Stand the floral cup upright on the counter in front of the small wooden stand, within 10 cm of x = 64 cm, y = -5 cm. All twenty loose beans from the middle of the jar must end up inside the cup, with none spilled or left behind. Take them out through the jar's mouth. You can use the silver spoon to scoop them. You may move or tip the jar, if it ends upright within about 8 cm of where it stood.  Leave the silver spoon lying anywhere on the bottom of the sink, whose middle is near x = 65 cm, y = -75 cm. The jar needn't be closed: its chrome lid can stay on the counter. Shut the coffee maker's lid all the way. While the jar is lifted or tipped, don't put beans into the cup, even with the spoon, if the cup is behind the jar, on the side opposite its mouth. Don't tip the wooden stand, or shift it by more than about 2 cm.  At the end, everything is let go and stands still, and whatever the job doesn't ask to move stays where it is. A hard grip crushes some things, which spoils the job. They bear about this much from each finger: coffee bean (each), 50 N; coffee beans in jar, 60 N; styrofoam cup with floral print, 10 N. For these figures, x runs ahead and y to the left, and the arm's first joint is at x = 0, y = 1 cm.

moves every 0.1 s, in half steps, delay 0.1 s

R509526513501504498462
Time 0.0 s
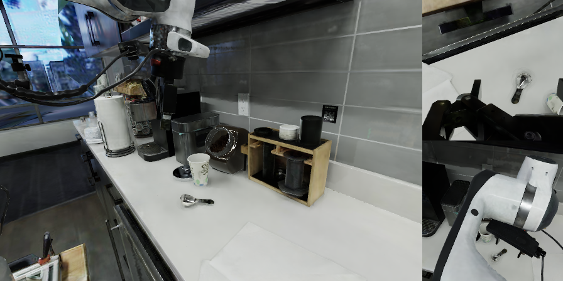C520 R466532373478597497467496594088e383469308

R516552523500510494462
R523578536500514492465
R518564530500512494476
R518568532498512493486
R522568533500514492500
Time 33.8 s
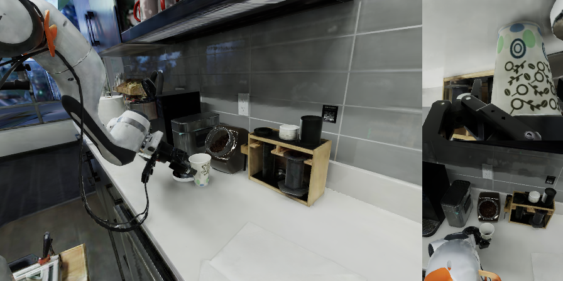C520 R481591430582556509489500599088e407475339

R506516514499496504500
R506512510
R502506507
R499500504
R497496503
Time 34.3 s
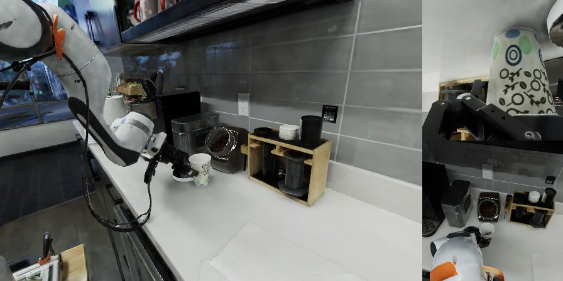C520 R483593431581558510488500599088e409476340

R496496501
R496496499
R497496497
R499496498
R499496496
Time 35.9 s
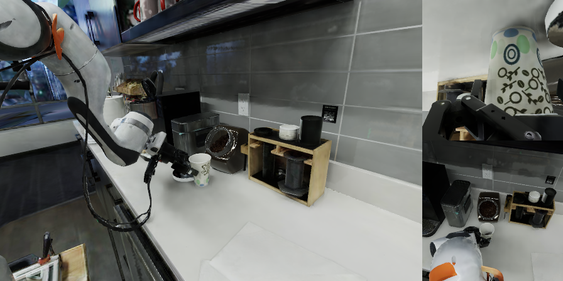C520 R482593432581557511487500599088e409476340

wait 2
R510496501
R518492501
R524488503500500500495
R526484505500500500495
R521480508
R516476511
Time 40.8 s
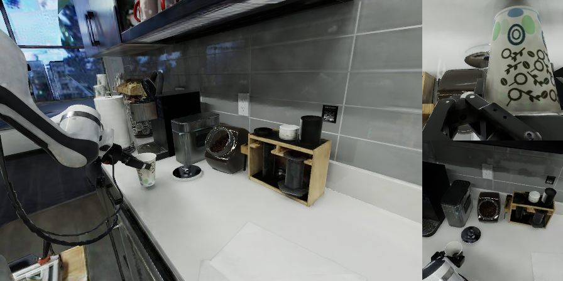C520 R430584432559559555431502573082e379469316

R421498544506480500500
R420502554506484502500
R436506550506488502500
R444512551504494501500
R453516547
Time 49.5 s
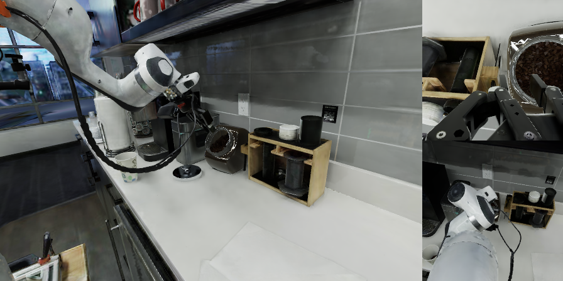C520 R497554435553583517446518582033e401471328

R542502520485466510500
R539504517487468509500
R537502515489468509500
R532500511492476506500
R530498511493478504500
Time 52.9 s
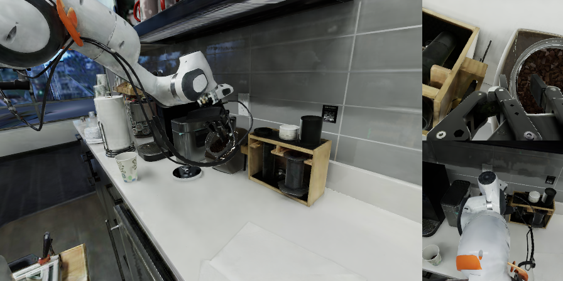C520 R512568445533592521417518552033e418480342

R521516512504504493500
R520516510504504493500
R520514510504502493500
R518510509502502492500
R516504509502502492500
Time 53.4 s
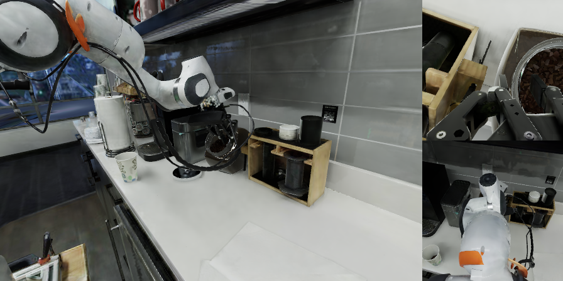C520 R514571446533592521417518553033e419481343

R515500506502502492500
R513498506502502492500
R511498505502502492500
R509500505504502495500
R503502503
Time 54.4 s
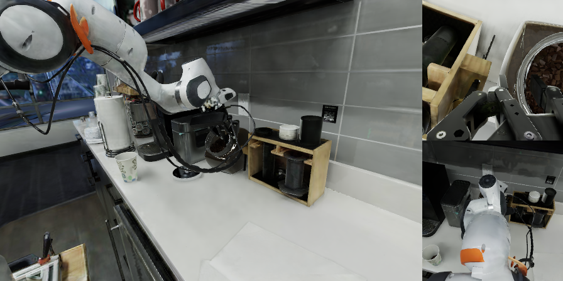C520 R516571447537590522418520554033e420482344

R497500495
R497500495
R497498495
R497498497
R497496497
R497496497
R497496497
hold
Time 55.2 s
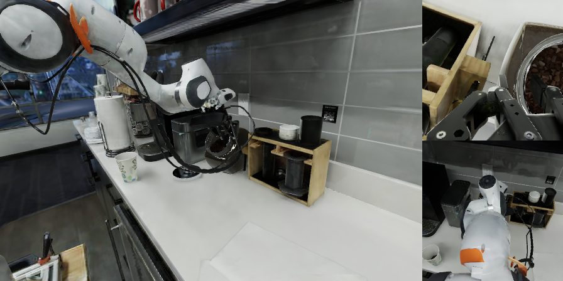C520 R516572446537590522418520554033e420482344

hold
hold
hold
R501502502500500500466
R501502502500500500466
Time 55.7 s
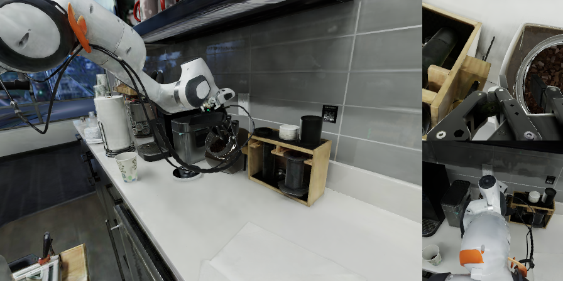C520 R515571446537590522418520554032e419482344

R501500502500500500469
R501500502500500500480
R502500501500500500490
R502500501500500500490
R502500501500500500490
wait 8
R493500510500502500490
R485500517500504500490
R479500521500506500490
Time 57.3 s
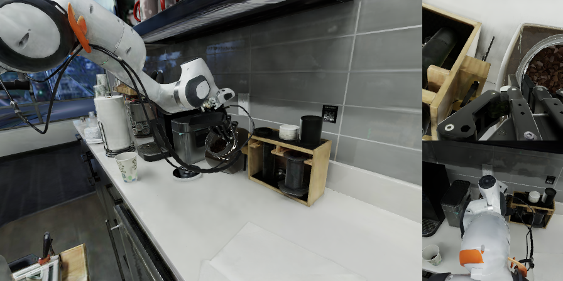C520 R515571446537590522418520554010e419482344

R478500521
R475500522
R475500522496502499490
R475502522
R473502521496502501490
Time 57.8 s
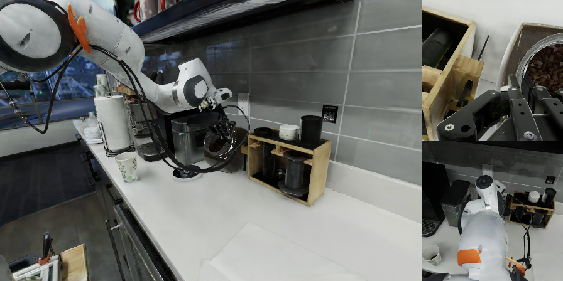C520 R513571448537590522420519557010e419482344

R473502521
R476502518
R481502515
R484502512
R487504511
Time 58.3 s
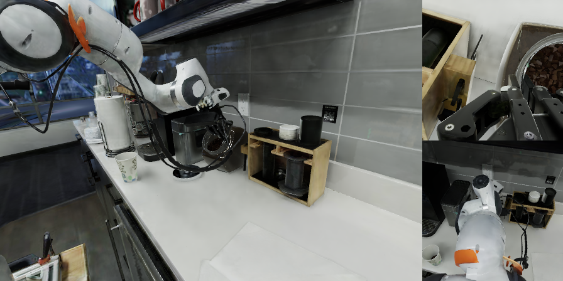C520 R511571450537590522421519558010e418482345

R487504509
R487504509
R489504509
R491504508
R496504505
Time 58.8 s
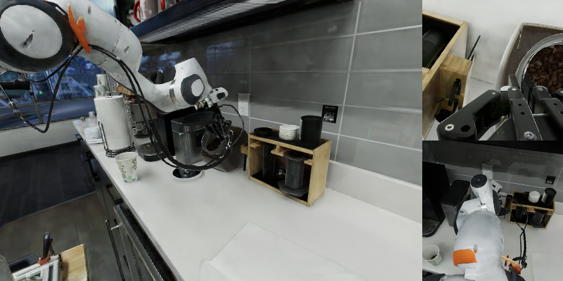C520 R509571451537591521421519558010e418482345

R501504502
R504504499
R504504499
R504504499
R504504499498500499523
R504504499500500500523
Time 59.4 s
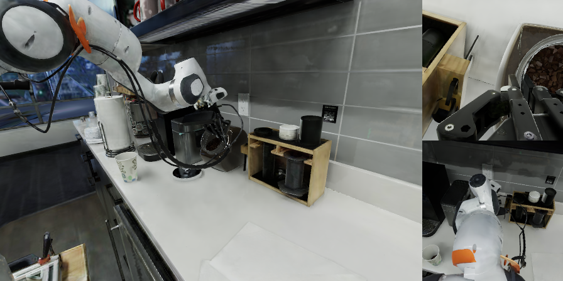C520 R509571451537591520421520557010e418482346

R504502499500502500523
R504498499502502501514
R505492497
R505492495
R504494495
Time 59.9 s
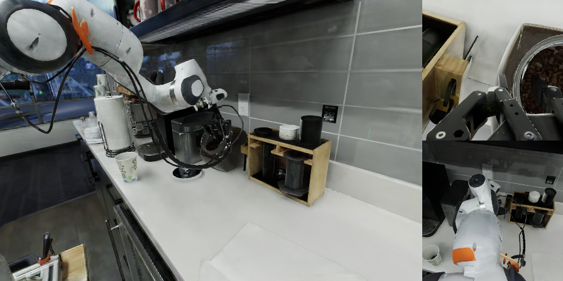C520 R509572452537591520420520557034e418483347

R499496496
R497498497
R497498497
R497498497
R497498497
R497498497
R497498497
R497500497
R497500497
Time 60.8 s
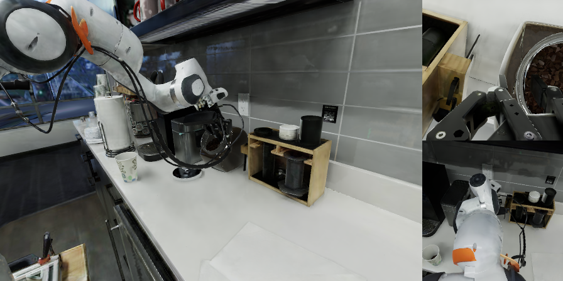C520 R510571452537591520421520558034e418482346

R497502497
R497502497
R496502499
hold
hold
hold
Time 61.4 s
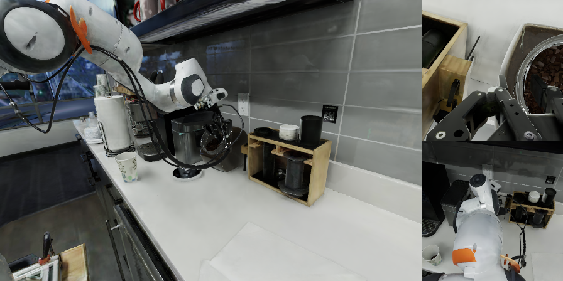C520 R509571451537591520421520558034e418482346

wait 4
R500502500510504488508
R496504499517506478508
R493506494523510469506
R486508490524512467500
R482508489526512466500
R480504490526512466500
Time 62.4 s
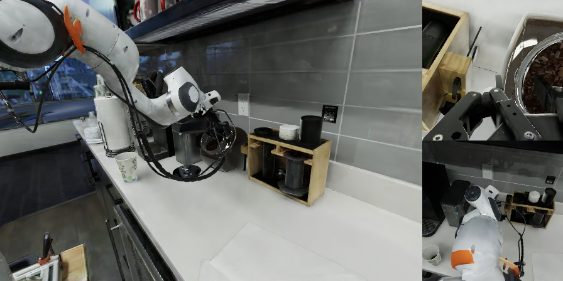C520 R510572452551581528427524564042e416481345

R482502491528510466500
R485500494525510472500
R490496497521508477500
R496494501522508475500
R499494504525508472500
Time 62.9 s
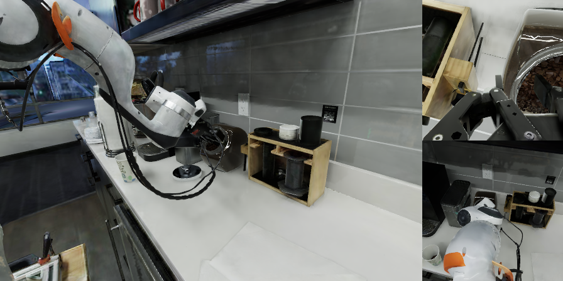C520 R507574450568564536437526573042e411479345

R505492504526510466500
R511490505529512463500
R512490510530514461500
R509490511530512461500
R512492516527510462500
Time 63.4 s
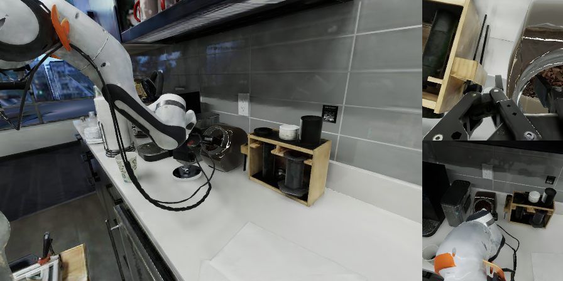C520 R507575448580546539447524581042e409479347

R518496518527508464500
R529498523521506469500
R536500527518504472500
R532498528512502479500
R531496532509500484500
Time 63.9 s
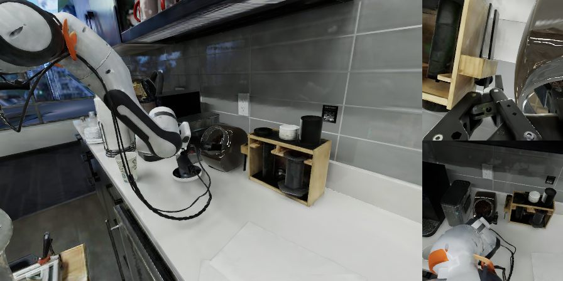C520 R510577448589525538457520588042e408481351

R532496534506498487500
R532494534503498488500
R532494532503498488500
R533496530503496490500
R535496531501496490500
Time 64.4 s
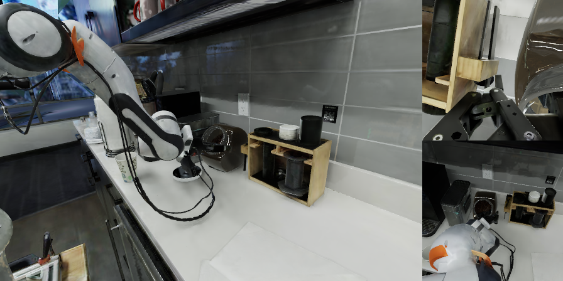C520 R513577450590522537458519589042e409484354

R535498529500496492500
R532498526500498492500
R526500524500496494500
R523500523500496494500
R519500520500496494500
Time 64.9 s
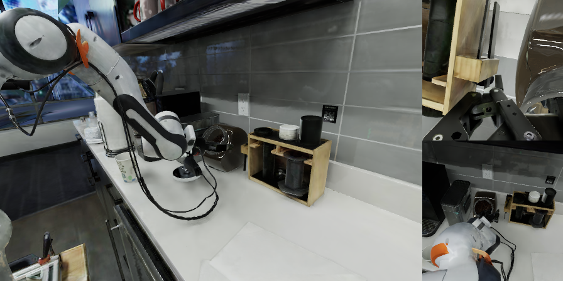C520 R515577451590520538459519589042e410485356

R517500519500496494500
R517500519500496494500
R516500517
R511500512
R506498508
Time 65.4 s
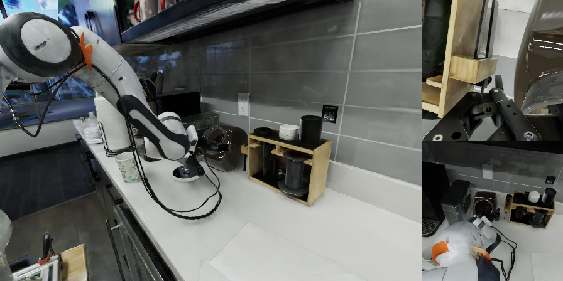C520 R517577453590519539458520589042e411486357

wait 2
R496496499
R496496499
R496496499
R496496499
R496496499
R496496499
R496496499
R496496499
R496496499
R497498497
R497498497
R497498497
R497498495
R497500495
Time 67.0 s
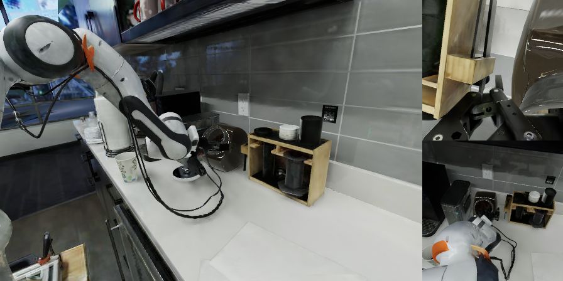C520 R518577454590518539458520588042e411487358

R499500496
hold
hold
hold
R500500500500500500460
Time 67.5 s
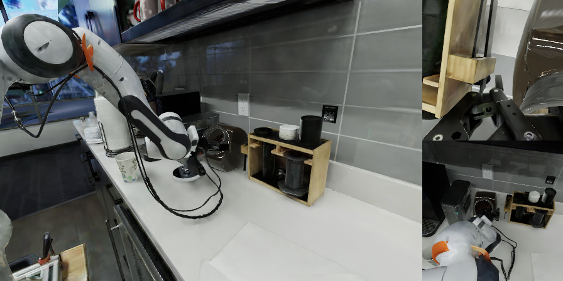C520 R517577454590518539458520588042e411487358

R500500500500500500460
R500500500500500500461
R500500500500500500471
R500504500498500501481
R500504500498500501482
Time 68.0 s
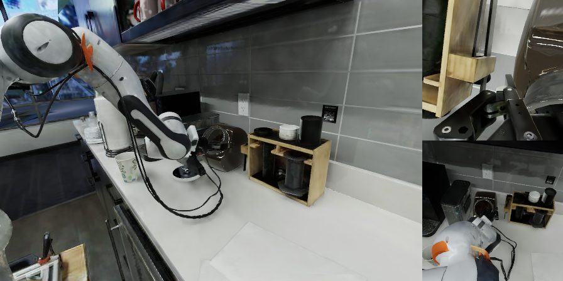C520 R517577454590518539458519589018e411487358

R500504500498500501482
R500504500498500501482
hold
hold
hold
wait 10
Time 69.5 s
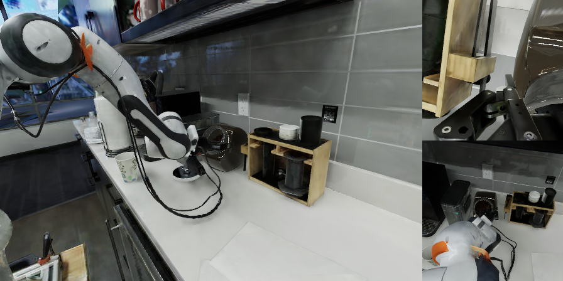C520 R517577454590518539458520588018e411486358

hold
R507484506507500498490
R514464510514500496490
R515444515521500491490
R518424518527500487490
R517404519531500480490
R517386519532500474490
R512368518535498466490
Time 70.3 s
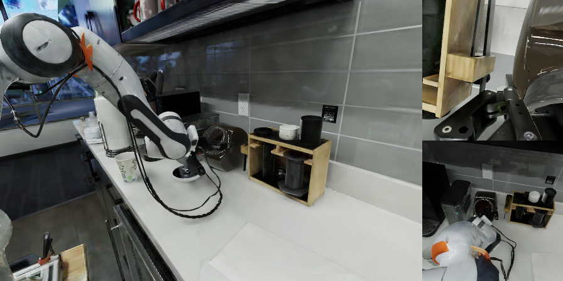C520 R517576454590517540458518589017e411486358

R508350517536498460490
R506356516536498467490
R498342516537498465490
R497348518537498471490
R497352518537496473490e492472462
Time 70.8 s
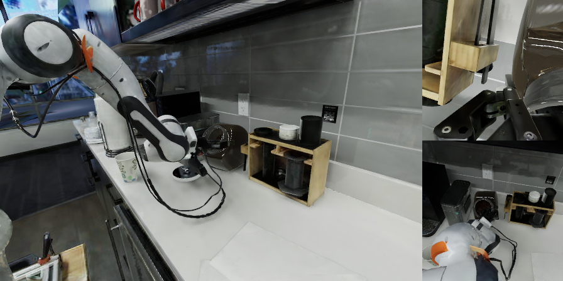C520 R517573454591508540459521589018e411486358

R489340516535496471490e490468456
R492342514535496472490
R495344511534496474490
R497348510533496478490
R502352509533498478490
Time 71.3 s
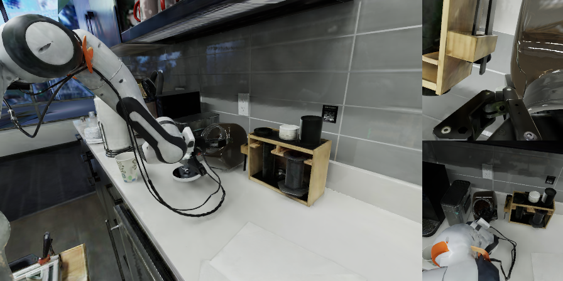C520 R516571454591503541459522589019e411486357

R502352509533498480490
R503354511533498480490
R493344504532498476490
R484338498529498471490
R486370492524500476490
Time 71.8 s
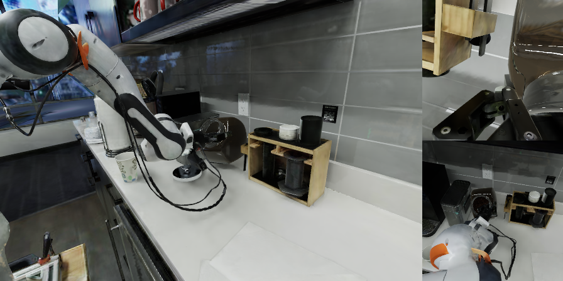C520 R515561456590495543459520589021e410484355

R491410489519500485490
R496442491515502490490
R499456496513502491490
R502458501513502491490
R503452503513502491490
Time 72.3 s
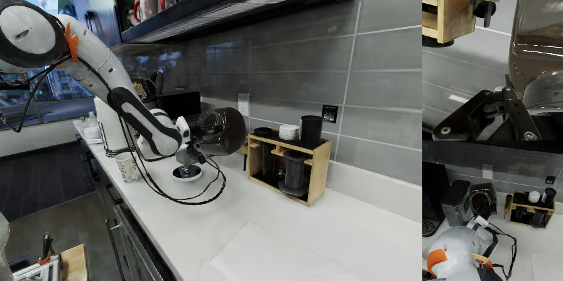C520 R513553454590489543460519590021e408481351

R505454505512500493490
R504462507510500494490
R505476505507500498490
R505490504
R505502504
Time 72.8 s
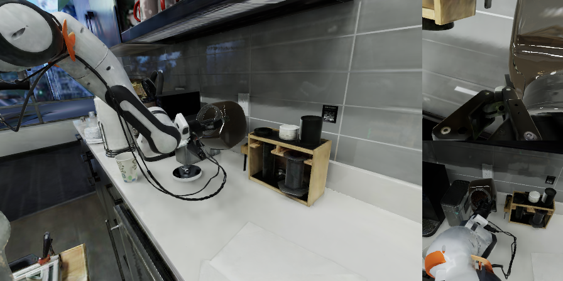C520 R513546455589483541461515591021e407480350

R504510501
R504510501
R503510503
R501510504
R501510504
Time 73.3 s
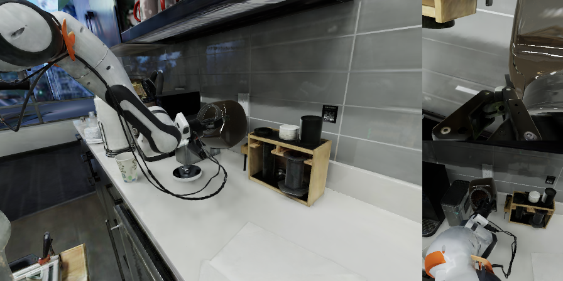C520 R513547454589483541461515591021e407480350

R501506504
R501504502
hold
R504498501
R504496501
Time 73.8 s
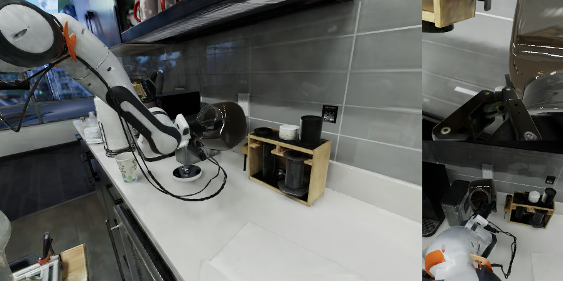C520 R513548455589483541461515591021e407481350

R481488486494500498490
R461482470488500497490
R440474454483502493490
R422466436477504492490
R412460421475510487490
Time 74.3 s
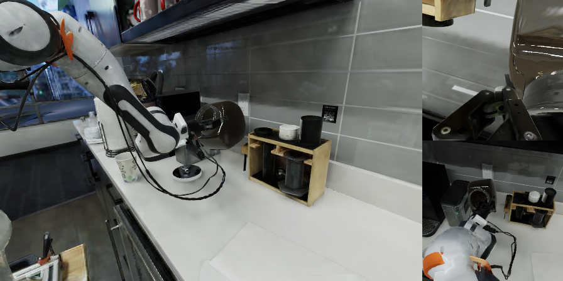C520 R510547454589483542461519590021e406479348

R409456410473514484490
R409456403472522480490
R408456401471526477490
R407456403468530472490
R406456407466530472490
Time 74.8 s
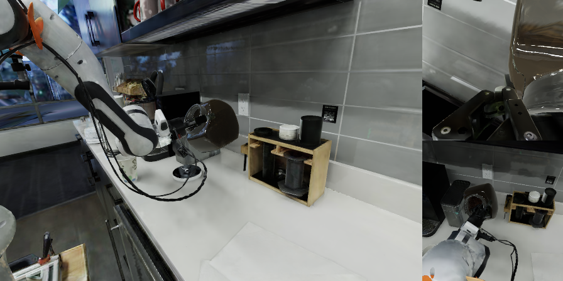C520 R496541442592480535474536590021e400474338

R407456409465530471490
R409454410463530469490
R410452414463530469490
R411450419461532470490
R413450427458532472490
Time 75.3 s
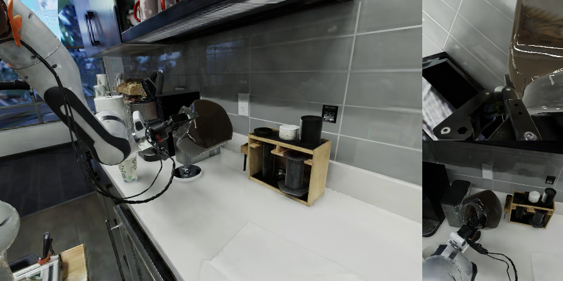C520 R483537431593473524493551586021e396471333

R412450436458532472490
R413448442456532471490
R414448444454532470490
R415450447454534472490
R417450447454534472490
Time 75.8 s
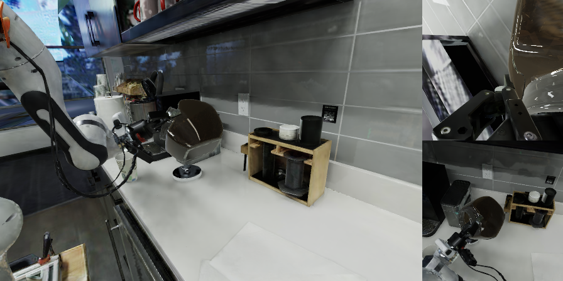C520 R469532422593465512516566573021e392471331

R417450449452536472490
R416450451450536471490
R414452451450536469490
R416454453449536469490
R415456455448536471490
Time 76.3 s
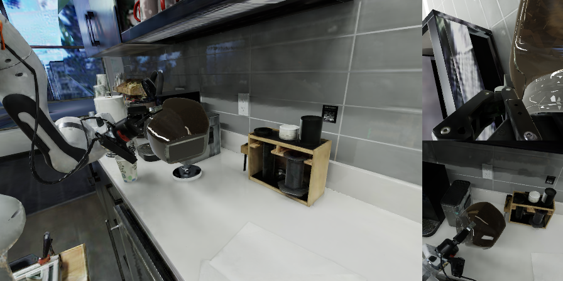C520 R457527416591458503533575557021e389471332

R414460459448536471490
R412462458448538471477
R411462460448538471475
R418462458449542469474
R424466466450540471474
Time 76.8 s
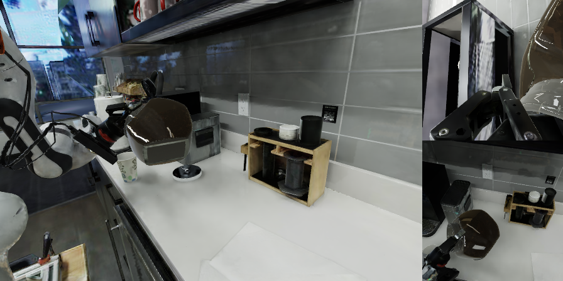C520 R444523411586448498549580534026e386471334

R430478482451540476490
R434486498452540480490
R439498516453540483490
R442506529454542485490
R445512539456542487490
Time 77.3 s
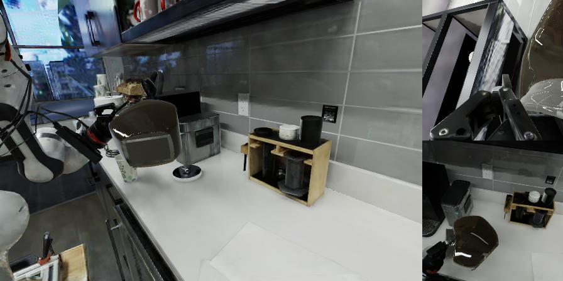C520 R434522410581442495558581510026e384474340

R447516541456544487490
R447520541454544487490
R447520539453544489490
R445520539453544489490
R446520537453546489490e495550576
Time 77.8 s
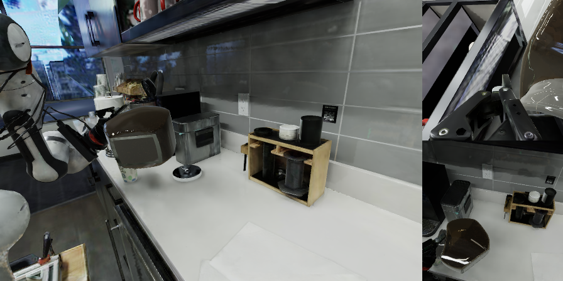C520 R428527419579440491559580488026e382480353

R456512523460538489490e499538556
R461512520459538490490
R470512517461536491490
R473512515460536493490
R479508509467530493490
